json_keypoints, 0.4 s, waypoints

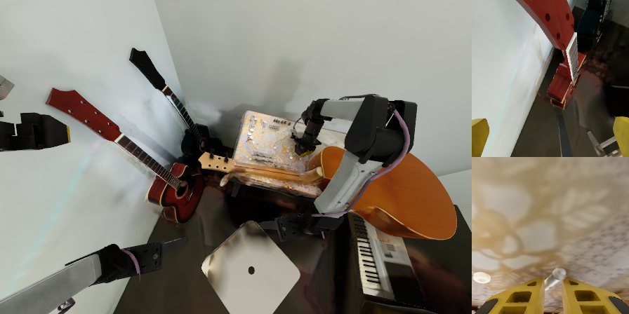R 294 -427 15, -35 -3 -94, 8 -100 0, 12. L 275 361 309, 46 2 -89, 0 -100 -2, 94. Camera 50 -1 567, 44 -15 -88, -17 -98 9
{"right": {"points": [335.9, -424.0, 127.1, 292.8, -411.5, 14.7, 295.5, -443.5, 14.7]}, "left": {"points": [220.1, 358.8, 416.1, 274.9, 303.8, 308.3, 274.6, 418.0, 310.3]}}

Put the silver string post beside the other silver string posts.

{"right": {"points": [337.6, -424.2, 126.5, 294.2, -416.9, 14.5, 296.0, -436.8, 14.2]}, "left": {"points": [219.9, 358.8, 416.2, 274.8, 303.6, 308.5, 274.5, 418.0, 310.5]}}
